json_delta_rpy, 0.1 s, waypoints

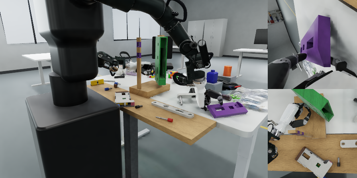R 503 -403 32, 68 -58 -45, -12 51 -85, 23, tips -3 114 203, -4 158 209, -13 120 143, -34 125 145, -52 130 146. L 459 -4 122, 22 -87 -44, 94 7 33, 0, tips 11 126 202, 12 147 205, 20 120 144, 41 126 145, 59 131 145. Camera -231 -769 348, 55 78 -30, 81 -58 -1

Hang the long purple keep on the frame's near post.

{"right": {"position": {"x": -0.3, "y": -1.2, "z": -0.9}, "rotation": {"roll": 0.6, "pitch": 0.3, "yaw": -0.1}, "grip": 0.25, "thumb": {"thumb_x": -0.1, "thumb_y": 1.8, "thumb_z": -0.4}, "index": {"index_x": 0.1, "index_y": -1.8, "index_z": -0.8}}, "left": {"position": {"x": 0.5, "y": 0.7, "z": -0.2}, "rotation": {"roll": 0.0, "pitch": 0.4, "yaw": -0.4}, "thumb": {"thumb_x": 0.0, "thumb_y": -0.1, "thumb_z": 0.0}, "index": {"index_x": 0.0, "index_y": -0.2, "index_z": -0.1}}}
